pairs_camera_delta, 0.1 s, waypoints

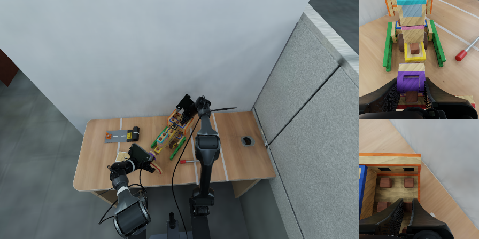R 24 -18 1121, -41 27 87, 54 -70 47, 13. L -153 195 977, 47 -10 88, 78 50 -37, 31. Camera 1026, 0 -56 -83

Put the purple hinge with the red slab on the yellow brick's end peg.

R: position x=-1 y=+0 z=+0 rotation rx=+0.2 ry=+0.2 rz=+0.2 grip=-13 | L: position x=+5 y=-3 z=+5 rotation rx=-0.6 ry=-0.3 rz=+0.8 grip=-31
